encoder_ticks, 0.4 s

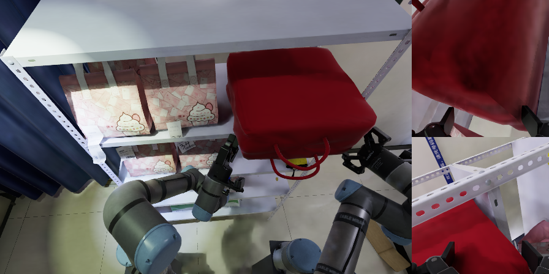R joints -124 -55 -127 -27 149 90, 318 -427 1475, 85 46 -25, -40 27 -88, 88. L joints -131 -103 -126 85 100 96, 327 -69 1474, 71 -39 58, 50 -30 -81, 88. Camera -114 -5 2126, 55 5 -83, 3 -100 -4
642,1424,608,1739,3740,3070,88,556,877,618,3017,3182,3138,88

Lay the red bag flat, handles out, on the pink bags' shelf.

645,1418,593,1780,3747,3083,88,558,862,620,3030,3172,3138,88
